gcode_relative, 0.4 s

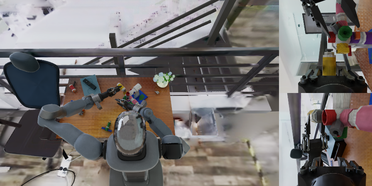R 418 136 184, 52 78 -34, -25 -24 -94, 44. L 536 106 201, 47 -88 1, 3 0 -100, 34. Camera -157 -35 1370, 48 -1 -88, -2 -100 0

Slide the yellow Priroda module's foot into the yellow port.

T1 G91 G1 X0.0 Y0.0 Z0.0 A0.0 B0.0 C0.0 S45.0
T2 G91 G1 X-0.1 Y-0.6 Z-3.2 A0.0 B0.0 C0.0 S0.0
